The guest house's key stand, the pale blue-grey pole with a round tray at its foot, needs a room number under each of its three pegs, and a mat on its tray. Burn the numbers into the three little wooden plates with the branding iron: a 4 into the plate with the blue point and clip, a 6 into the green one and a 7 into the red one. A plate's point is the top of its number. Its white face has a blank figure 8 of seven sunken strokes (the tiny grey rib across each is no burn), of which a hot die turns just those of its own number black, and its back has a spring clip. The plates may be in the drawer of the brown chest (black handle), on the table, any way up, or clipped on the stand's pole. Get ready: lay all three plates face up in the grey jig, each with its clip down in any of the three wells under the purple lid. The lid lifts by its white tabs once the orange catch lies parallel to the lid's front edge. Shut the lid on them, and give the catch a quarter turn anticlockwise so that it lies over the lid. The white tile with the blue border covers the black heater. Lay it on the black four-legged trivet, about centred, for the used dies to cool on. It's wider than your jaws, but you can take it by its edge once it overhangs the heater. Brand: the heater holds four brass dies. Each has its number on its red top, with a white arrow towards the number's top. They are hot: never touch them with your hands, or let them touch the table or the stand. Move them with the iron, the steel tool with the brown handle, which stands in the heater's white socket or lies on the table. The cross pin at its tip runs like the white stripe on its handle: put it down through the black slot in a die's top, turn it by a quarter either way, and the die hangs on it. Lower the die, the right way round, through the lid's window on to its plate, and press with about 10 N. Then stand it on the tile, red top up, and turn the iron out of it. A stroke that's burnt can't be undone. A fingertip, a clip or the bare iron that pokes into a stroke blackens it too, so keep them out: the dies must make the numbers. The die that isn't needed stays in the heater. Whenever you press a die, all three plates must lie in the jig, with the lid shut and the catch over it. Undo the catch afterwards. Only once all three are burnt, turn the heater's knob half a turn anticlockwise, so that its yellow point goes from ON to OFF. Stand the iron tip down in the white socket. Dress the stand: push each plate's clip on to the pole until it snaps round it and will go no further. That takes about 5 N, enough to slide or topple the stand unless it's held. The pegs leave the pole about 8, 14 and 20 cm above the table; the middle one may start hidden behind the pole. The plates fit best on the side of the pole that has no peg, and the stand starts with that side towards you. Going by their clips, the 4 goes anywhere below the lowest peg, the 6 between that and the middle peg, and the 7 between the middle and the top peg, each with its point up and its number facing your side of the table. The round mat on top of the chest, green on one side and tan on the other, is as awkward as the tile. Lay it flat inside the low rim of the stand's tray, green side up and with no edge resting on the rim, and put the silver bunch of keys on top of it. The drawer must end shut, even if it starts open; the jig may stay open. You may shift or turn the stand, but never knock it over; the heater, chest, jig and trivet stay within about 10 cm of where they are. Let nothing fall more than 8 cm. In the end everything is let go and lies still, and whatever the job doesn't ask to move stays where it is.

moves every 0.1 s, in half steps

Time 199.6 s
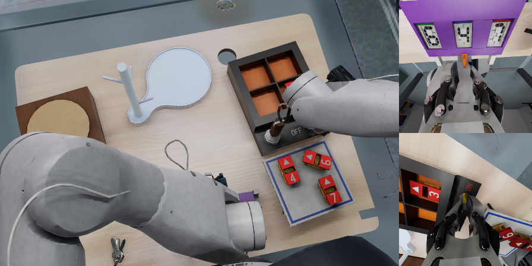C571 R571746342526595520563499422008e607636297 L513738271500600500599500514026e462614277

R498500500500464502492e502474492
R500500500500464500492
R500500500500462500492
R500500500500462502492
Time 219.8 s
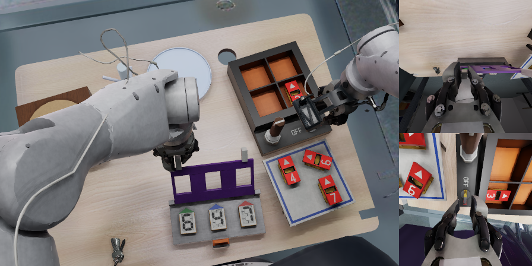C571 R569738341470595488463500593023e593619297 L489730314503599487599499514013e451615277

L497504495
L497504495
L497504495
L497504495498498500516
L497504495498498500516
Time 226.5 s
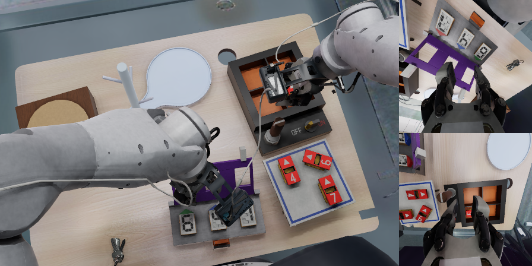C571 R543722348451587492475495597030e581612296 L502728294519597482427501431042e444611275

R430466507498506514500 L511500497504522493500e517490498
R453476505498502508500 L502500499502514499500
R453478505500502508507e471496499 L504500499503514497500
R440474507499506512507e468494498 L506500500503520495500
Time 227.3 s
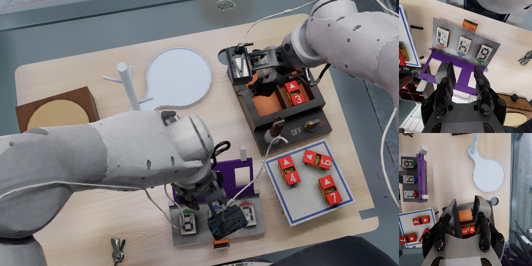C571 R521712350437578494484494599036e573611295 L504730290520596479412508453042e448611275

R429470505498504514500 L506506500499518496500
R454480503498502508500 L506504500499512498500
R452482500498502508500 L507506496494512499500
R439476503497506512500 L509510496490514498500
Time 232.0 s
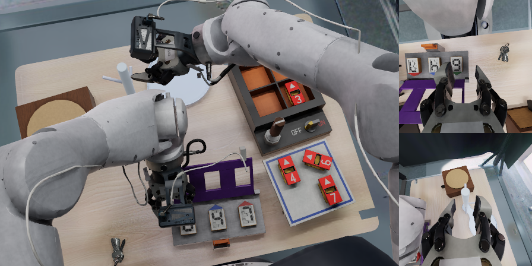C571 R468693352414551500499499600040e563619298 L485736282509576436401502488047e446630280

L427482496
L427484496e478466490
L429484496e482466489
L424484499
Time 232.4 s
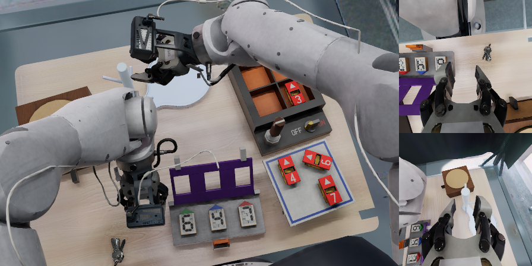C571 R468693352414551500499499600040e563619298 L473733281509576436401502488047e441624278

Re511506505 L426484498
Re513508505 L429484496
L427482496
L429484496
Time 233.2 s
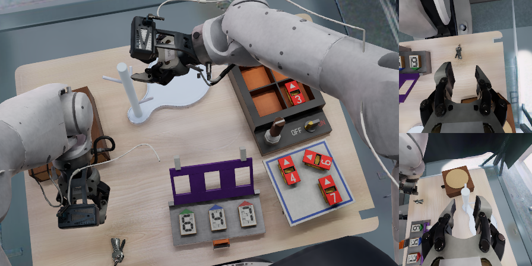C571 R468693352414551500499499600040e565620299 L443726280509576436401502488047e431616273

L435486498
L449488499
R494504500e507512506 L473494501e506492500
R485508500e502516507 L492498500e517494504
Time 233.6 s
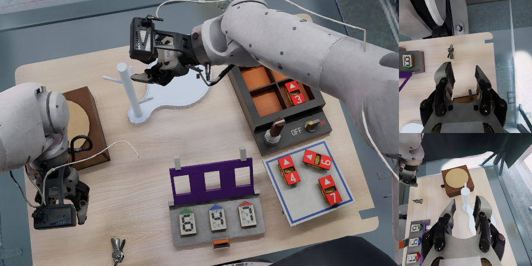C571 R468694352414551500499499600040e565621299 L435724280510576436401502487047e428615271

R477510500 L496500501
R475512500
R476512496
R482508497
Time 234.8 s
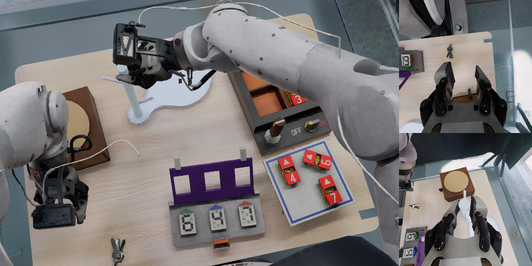C571 R460698352414551500499500600022e560627301 L434724280509576436401501488047e432614272

R498500500500500500479
R498500500500500500479
R498500500500500500479
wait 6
L524488496
L546478489
L566486494
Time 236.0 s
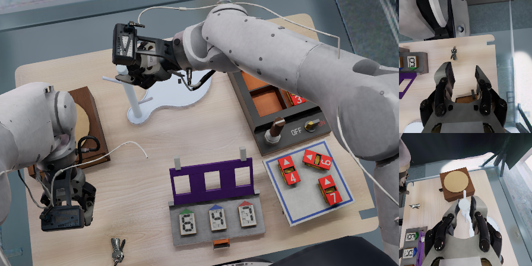C571 R459698352414551500499500600022e560627301 L440722279509576436401501487047e434611272

L573500498
L570506499e546498514
L570508501e548502514
L565512502
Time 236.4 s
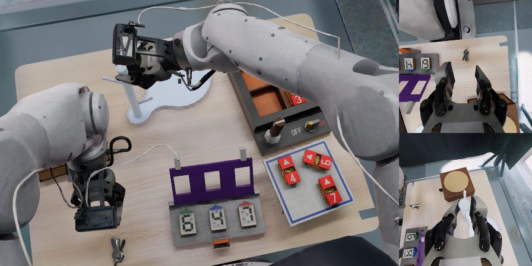C571 R459698352414551500499499600022e560627301 L454723279509576436401501487047e442611274

L567514503
L572514502
L573514504
L571516504
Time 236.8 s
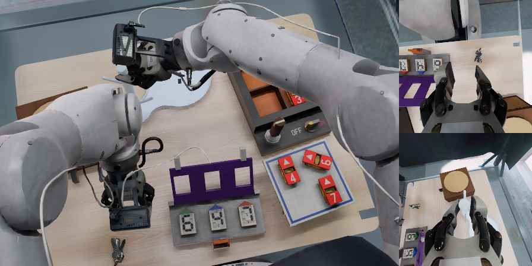C571 R459698352414551500499499600022e560627301 L468725279509576436401501487047e449613276

L571516504e547518512
L574516502e547520510
L569516503
L571516504
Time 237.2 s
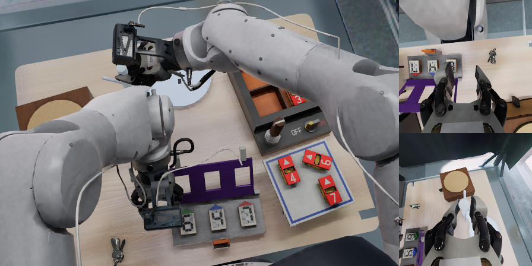C571 R459698352414551500499499600022e560627301 L482728280509576436401500487047e457617278

L573518504
L571518506
L570522508
L564524506e514548510
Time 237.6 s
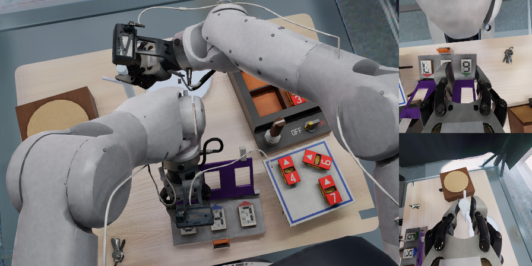C571 R459698352414551500499499600022e560627301 L496732281508577436401500488047e464623280

L557524504e506548510
L547516504
L536514505
L530514504
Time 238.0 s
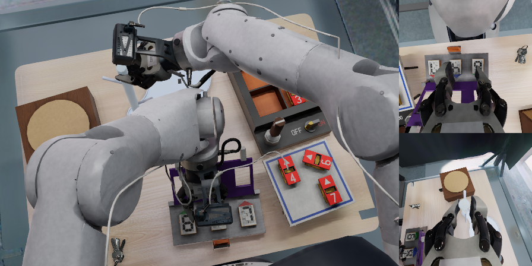C571 R459698352414551500499499600022e560627301 L503735282508576436401501488047e466629281

L526512503e497532505
L522510502e488532505
L522506502
L518506501
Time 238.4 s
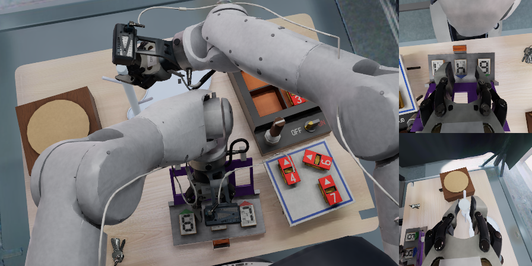C571 R459698352414551500499499600022e560627301 L508738283509576436401501488047e465634281

L516506502
L516506502e496524501
L514506502e491526502
L515502500
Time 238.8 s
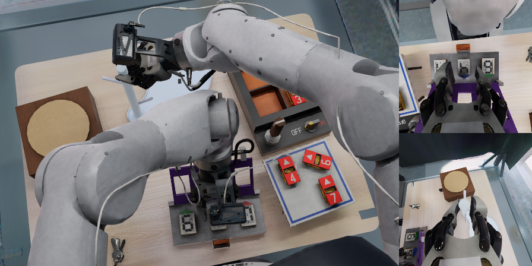C571 R459698352414551500499499600022e560627301 L510739283508577436401500488047e465637281

L506502500
hold
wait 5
L500512498
L501524496
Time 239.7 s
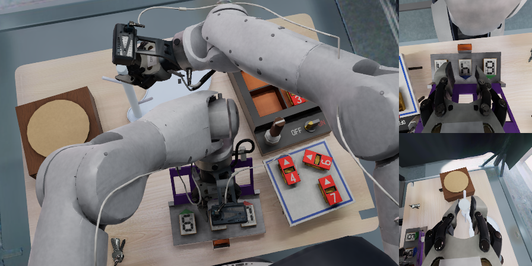C571 R459698352414551500499499600022e560627301 L511740283509576436401501487047e465639281

L500526494
L500522494
L499518496
L499516496e487524501
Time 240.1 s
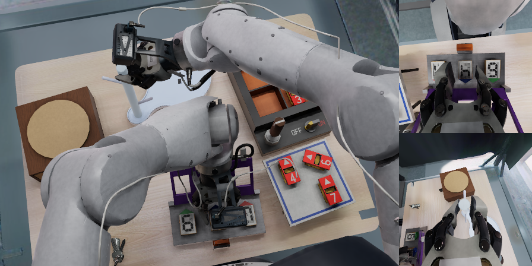C571 R459698352414551500499499600022e560627301 L510744282508576436401501488047e465642281

L499516496e485526500
L508512494
L503514495
L501510496
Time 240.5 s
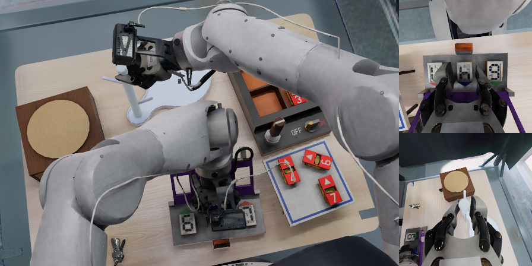C571 R459698352414551500499499600022e560627301 L511747281509576436401501487047e464645281

L500504498500500502460
L500502500500500502460
L500502500500500502465
L498502500500500500465
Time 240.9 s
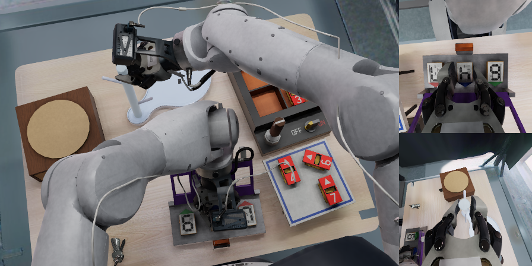C571 R459698352414551500499499600022e560627301 L511747281509576436401500487036e464646281

L498502500500500500465e492504500
hold
hold
hold
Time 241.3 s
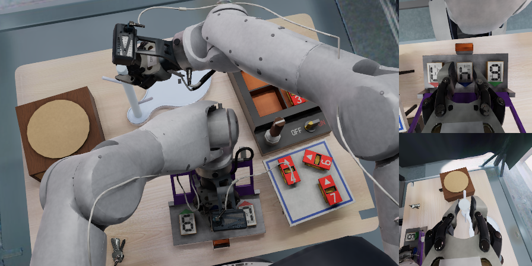C571 R459698352414551500499499600022e560627301 L511747281509576435401500487036e463646281

hold
L500490498
L500478498
L489458501506500500490
L481446501512500501490
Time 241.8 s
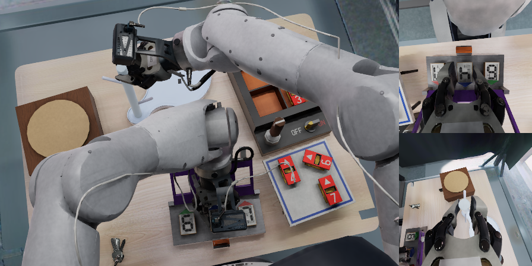C571 R459698352414551500499499600022e560627301 L510742280509578438401501487036e459640281

L454444501524502504490
L438450501534502505490
L433448497536502503490
L435450496536502503490e440394466
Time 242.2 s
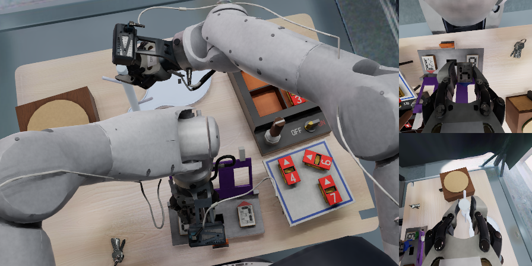C571 R459698352414551500499499600022e560627301 L497733282506591459401501487036e445623279

L436458506536502503490e460404463
L431468520537502507490
L436482533535500507490
L444490541534502505490
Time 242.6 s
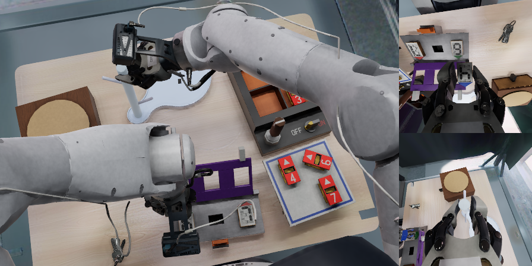C571 R459698352414551500499499600022e560627301 L485729287502599485401500488036e437609272

L464496528522500503490e494470482
L468500529520500503490e502472486
L457502547530502505490
L463502538522500503490
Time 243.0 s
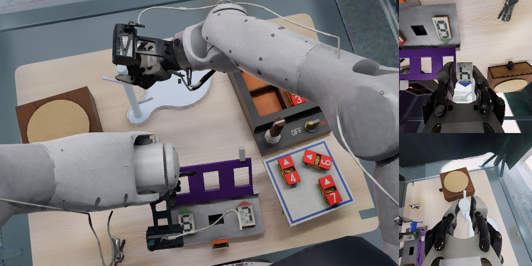C571 R459698352414551500499499600022e560627301 L477729295500600502401500488036e434606269

L466502537522500503490
L458504551530500504490
L466502535522500503490
L470508536522500503490e498500500
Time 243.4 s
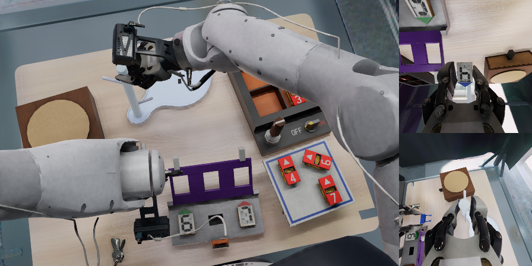C571 R459698352414551500499499600022e560627301 L471730304498598521401500489036e431606268

L468514552530500504490
L473512534520500503490
L483518533520500503490
L486524554530500504490
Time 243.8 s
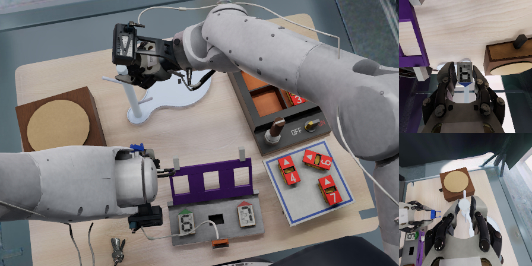C571 R459698352414551500499499600022e560627301 L466733315495592540401500489036e431609270

L489522534520500503490
L493526535520500503490
L496530557530500504490
L496530540520500503490e519540521
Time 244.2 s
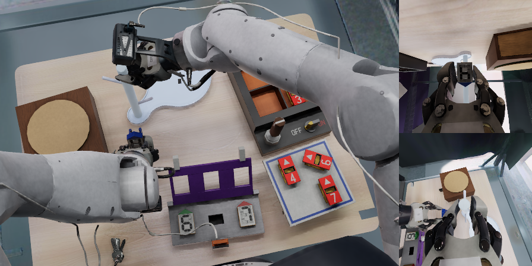C571 R459698352414551500499499600022e560627301 L465737324493584555401500489036e431617273

L496528532518500503490e522536520
L495524542522500503490
L493528535517500504490
L497520528514500503490
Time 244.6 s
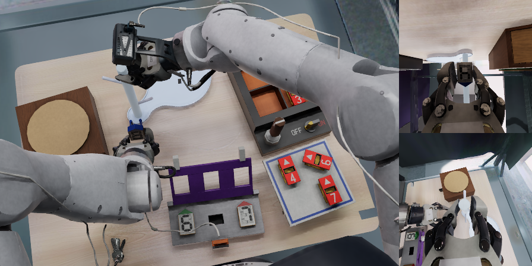C571 R459698352414551500499499600022e560627301 L464742332492575566401499489036e435626277

L498514522512500501490
L499512520510500501490
L498512516508500502490
L498508514508500502490
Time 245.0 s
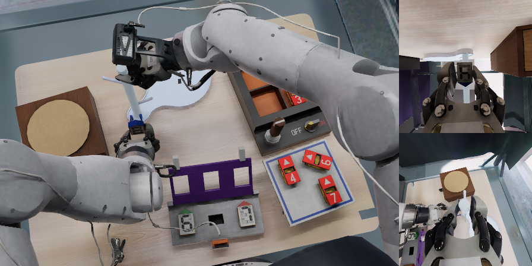C571 R459698352414551500499499600022e560627301 L464745335491570571401498489036e436631278

L498508514508500500490
L498508514506500500490
L499506512506500501490
L499504512506500501490
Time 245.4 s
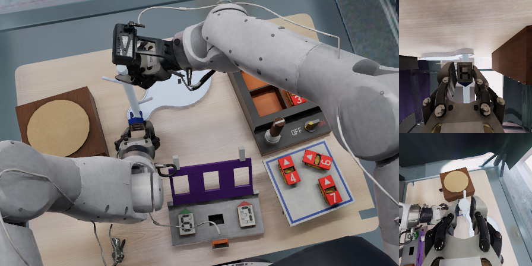C571 R459698352414551500499499600022e560627301 L464746338491566574401499489036e436634279

L500504506
hold
hold
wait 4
L497500505
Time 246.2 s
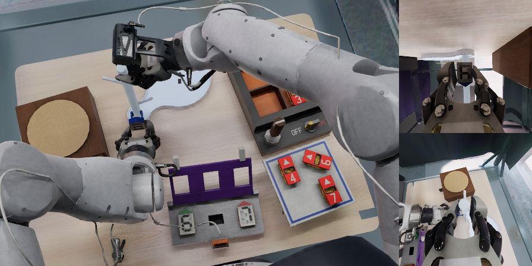C571 R459698352414551500499499600022e560627301 L464746339491565575401499489036e437635279

R500502500 L496500509
R500506500 L496500516
R500508500 L497500518
R500508498 L498500514
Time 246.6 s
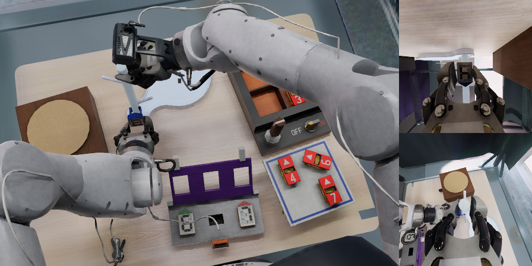C571 R459698352413550500500499600022e560627301 L463747341490566575401498489036e437635279

R500508498 L499500512
R501506496 L500500515
R501506494 L498498516
R501508494 L497496518
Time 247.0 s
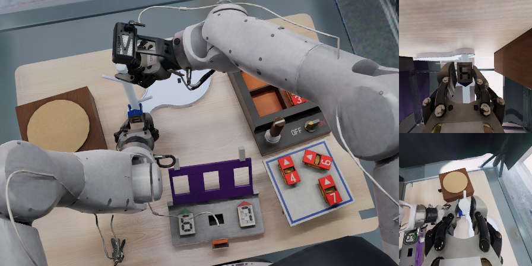C571 R459698352413550501500499600022e560627301 L463747344491566575401498489036e438635279

R501508494 L497498518
R501506494 L499498512
R501506494e507508504 L501500504
R501508494e507508504
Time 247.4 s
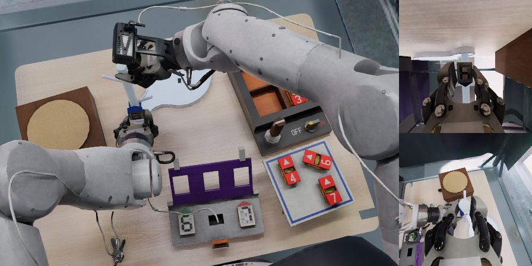C571 R459698353413550501500499600022e560628301 L462747345490566575401498489036e438635279

R501508494
R501508494
R501508494
R501508494
R501506494
R501506494
R501506494
R500506494
R500506494
R501506494
R501506494
R500506494 L500500502500500498514
R500506494 L500500502500500498513
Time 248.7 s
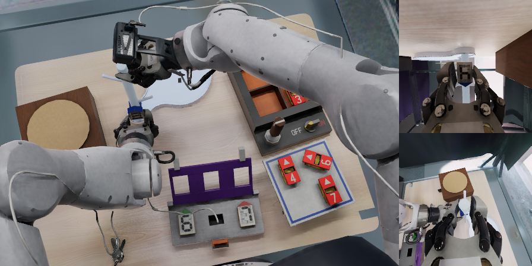C571 R459698352413550501500499600022e561628301 L463747346491565575401499489041e438635279

R501506494 L500498502502500500510
R500506498
R500506498 L499502496
R500506498 L500504494
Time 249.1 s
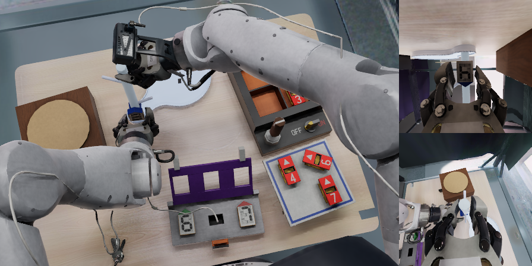C571 R459698352413550500500499600022e561628301 L462746346491565576401499489047e438635279

R500506498 L500504494
R500506498 L501502496
R502506499 L501502496
R500506498 L501502496
R500506498 L501502496
R502506499 L501502496
R500506498 L501502496
R500506498
R502506499
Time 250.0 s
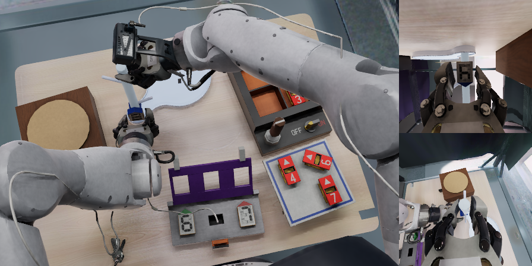C571 R459698352413550500500499600022e561628301 L462746346491565576401499489047e438635279

R502506499
R500506498
R500506498
R500506498
R502506499
R502504499 L501494482
R500502498 L503488464498500500500
R500500498 L501482447486500497500
R502496499 L497478437478500497500
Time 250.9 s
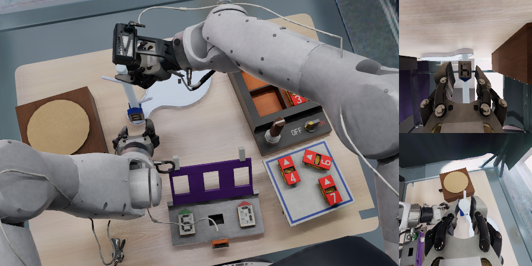C571 R459698352413550500499499600022e561628301 L463745337492570571401499489047e436631278

R502496500 L496478451482500497500
R501496502 L496478450480500497500
R499496504 L495478439472498497500
R499496504 L494478449476500498500e500444485
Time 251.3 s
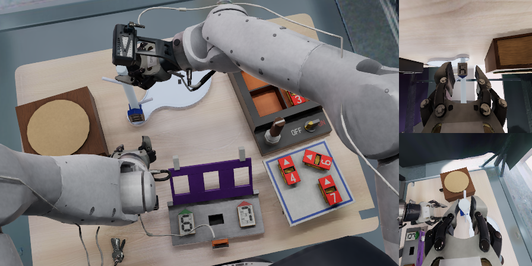C571 R459698351414550499499500600022e561628301 L462742324493582557401499488047e433621275

R501496504 L498478450478500497500e502446484
R501496504 L495482437474500497500
R501496504 L497484448478500497500
R501496504 L502484451476500496500
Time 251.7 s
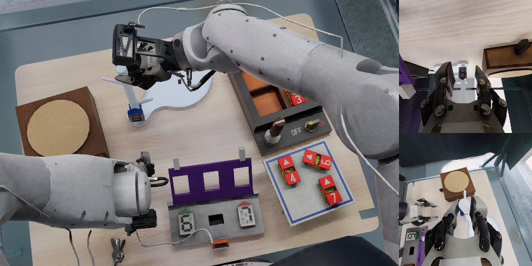C571 R459698351414550499499500600022e561628301 L463739314495590544401500489047e433613272

R499496504 L510486438470498496500
R499496504e509506504 L512486453478498497500
R501498504e509506504 L520490455480500497500
R499496504 L526494445474500497500e521480497
